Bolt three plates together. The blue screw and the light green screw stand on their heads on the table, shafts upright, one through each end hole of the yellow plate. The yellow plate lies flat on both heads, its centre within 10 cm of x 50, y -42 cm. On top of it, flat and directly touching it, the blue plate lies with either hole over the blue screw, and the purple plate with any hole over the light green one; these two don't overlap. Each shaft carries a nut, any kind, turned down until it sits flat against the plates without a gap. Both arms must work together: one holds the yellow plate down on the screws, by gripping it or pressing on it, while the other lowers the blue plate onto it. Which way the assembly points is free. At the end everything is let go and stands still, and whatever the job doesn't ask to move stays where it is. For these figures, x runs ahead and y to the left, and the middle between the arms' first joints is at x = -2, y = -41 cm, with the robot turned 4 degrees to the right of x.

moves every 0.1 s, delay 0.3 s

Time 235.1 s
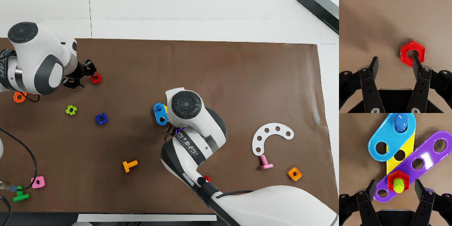C581 R514681269500600499552501586074e581573179 L414686314499600500574500567059e399587199

R547477483 L502500502
R552483480 L503500503
R554488479 L505500505
R556490478 L508500509
R556490479 L512501514
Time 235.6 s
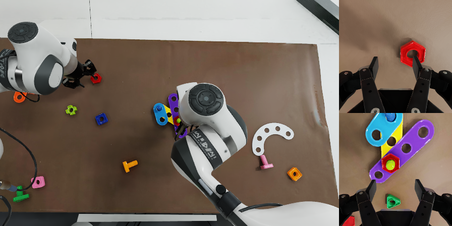C581 R525671268500600499552501585074e586568173 L414686314499600500574500567059e399588199

R554490481502498500500 L515502517
R554490481502498501500 L514507516
R554490481502498501500 L512511514
R553490481502498501500 L509513512
R552491482503498501500 L505513509
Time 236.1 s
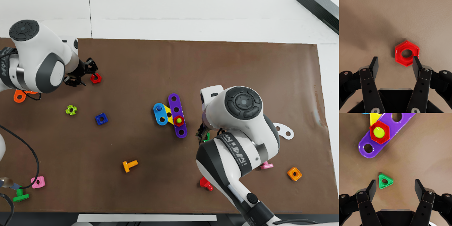C581 R545669264501600497552502585074e593562164 L417686317500600501575499566059e400590200

R547491482503498501500 L503510507
R541492483503498501500 L502508506
R532493484502498501500 L502505505
R526494486502498501500 L502505505
R522494487502498501500 L502505505
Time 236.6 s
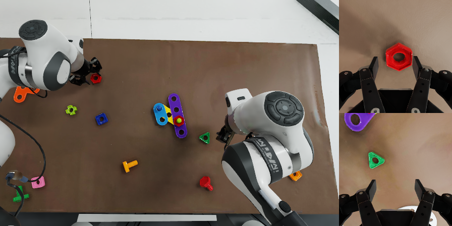C581 R560667261501600498552502585074e597559157 L418690318501600500575499566059e401593203

R520495488502498501500 L502506505
R518495489502498501500 L502506505
R517495489502498502500 L502506506
R515495490502498502500 L502505506
R515495490502498501500 L502506506
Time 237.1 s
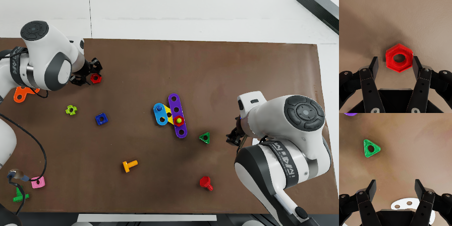C581 R567666259501600498552501585074e599558153 L418691318501600500575499566059e401593203

R515495490502498501500 L502506507
R514495490502498501500 L502506507
R511496490502498501500 L502505507
R509496491502498501500 L502504507
R507496491502498501500 L502504507
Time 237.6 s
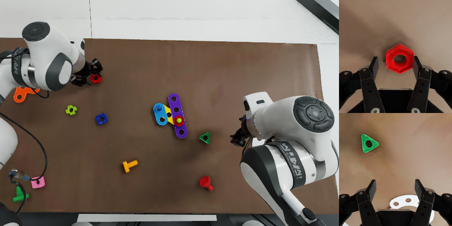C581 R571665259501600498552502585074e600557152 L418692318501600499575500566059e401594203

R507496492502498501500 L502503507
R507496492502498501500 L501503507501498502460
R506496492502498501500 L499503506501499502460
R503497494 L497502504500499502460
R500498496 L497501502500500501460
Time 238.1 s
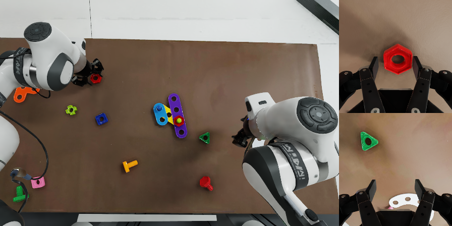C581 R572665258501600498551501586074e600557151 L420693318501600500575499566059e401594204

R498500499 L497501500500500501460
R497501501 L498501498499500501460
R498502502 L498501498
R499502503 L498501498
R499502503 L498501498
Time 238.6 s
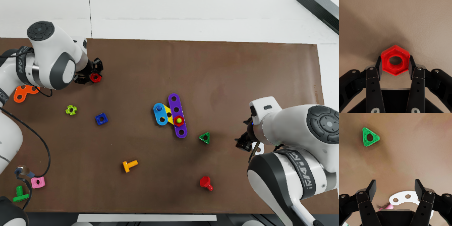C581 R573664256500600500550500586074e601556147 L419693320500600501574500567044e402596205

R499502503 L498501498
R499502503 L498501498
R499502503 L499501498
R499502503 L499501498
R499502503 L500501498
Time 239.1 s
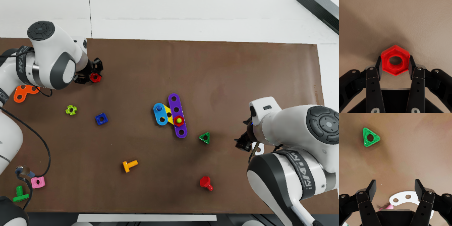C581 R573664256500600500550500586074e601556147 L419693320499600500574500567044e402596205

R499502503 L500501498
R499501503
R499500502
R499499502
hold
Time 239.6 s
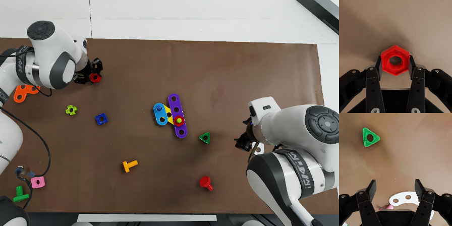C581 R573665256500600499550500586074e601556148 L419693320499600500574501567044e402596205

hold
hold
hold
hold
hold
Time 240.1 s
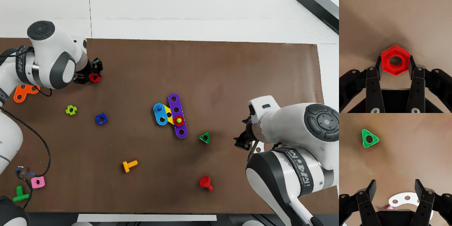C581 R573665257500600500550500587074e600556148 L419693320499600500574501567044e402596205

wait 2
L500494498
L500487499
L501467498500498500490
L502448499501496499490
L518433495502494499490
L533426488503493499490
L547441481503494498490
L553459477502495498490
L552476474502495497490
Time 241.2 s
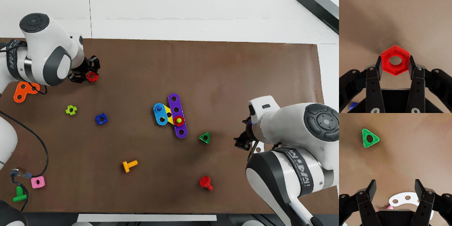C581 R573665257500600499550501587074e600556148 L420682318498600498571503571044e403593203

L538487478501496497490
L535489478501496497490
L537488479502496496490
L543486477503496496490
L537485480504497496490
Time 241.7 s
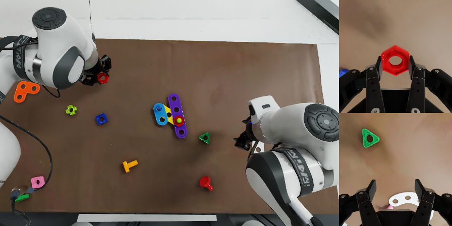C581 R573665257500600499550501587074e600556148 L436675311496600497567505574044e409587198

L539484479504496496490
L540484478503496496490
L544484476503495496490
L536484480503496496490
L538485479503496496490
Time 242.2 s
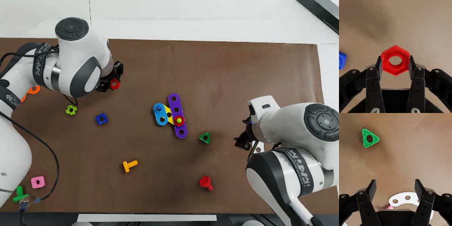C581 R573665257500600499550501587074e600556148 L449676305496600497563505577044e412585196

L540485478503496496490
L545485476503496496490
L537485480503497496490
L538485480504497496490
L539485480504496496490
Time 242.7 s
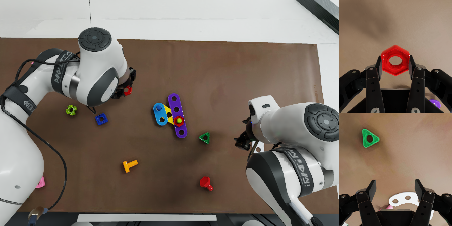C581 R573665257500600499550501586074e600556148 L464675297496600497559505581044e417583193

L543485477503495496490
L535485480503496496490
L537485480503497496490
L536486481503497496490
L536486481503496496490
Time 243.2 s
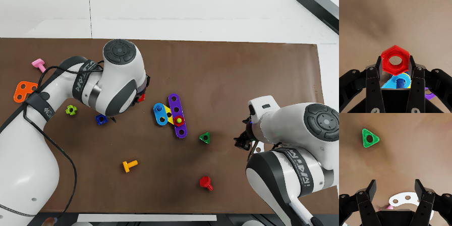C581 R573665257500600499550501586074e600556148 L478676291496600497555504583044e421582191

L532487483503497497490
L527490486503497497490
L522492489503498497490
L518494492503498497490
L516495494503499496490
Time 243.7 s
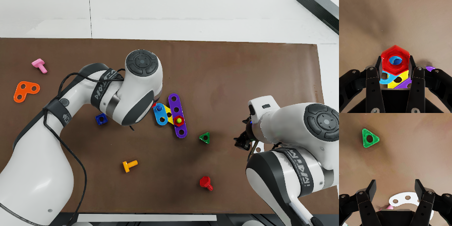C581 R573665257500600499550501586074e600556148 L489676285496600497552504586044e425582190

L515495495503499496490
L514494497503499496490e503493491
L512495498503499497490
L510497499503499496490
L510499499503498496490
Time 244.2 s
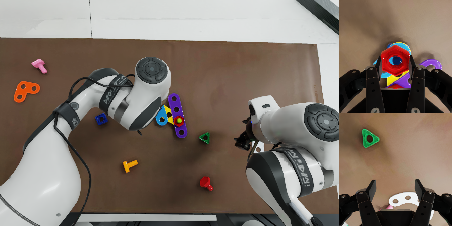C581 R573665257500600499550501586074e600556148 L491677283496600497551504586044e426582189

L508497500502498495490
L508495500502499495490
L508493501502499495490
L508493501502499495490
L508493500502499495490
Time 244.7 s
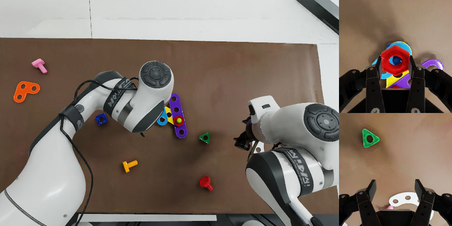C581 R572665257500600499550501586074e600556148 L492679282495600498550504586044e427582189

L508493500502499495490
L506493499501499496490
L503492497
L501492497
L499494497
L499496497
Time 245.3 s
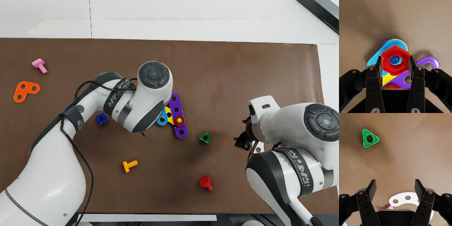C581 R572665257500600499550501586074e600556148 L494679283499600499549501587044e427582188

L499499498
hold
hold
hold
hold
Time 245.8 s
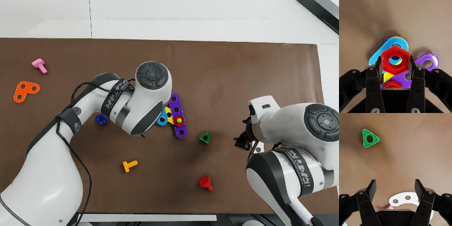C581 R572664257500600499550501586074e600556148 L494677282500600500549501587044e427581187

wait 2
L501502501
L501505501
L501507501
L501510501
L501511502
L501511502
L502509502
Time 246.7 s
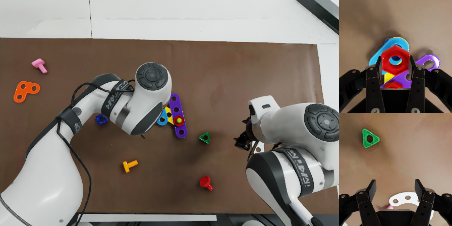C581 R572664257500600499550501586074e600556148 L494678282500600500549501587044e427581187

L502507503
L503506503500476500490
L503505503500452500490
L503505503500435500490
L503504502500428501490
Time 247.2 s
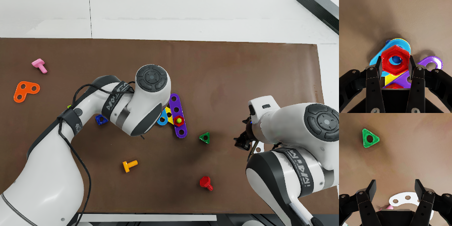C581 R572664257500600499550501586074e600556148 L493680282500600499539501592044e427581187

L502504501500448501490
L501505501500470501490
L500505501500486500490
L500505501499493500490
L501505500499496500490
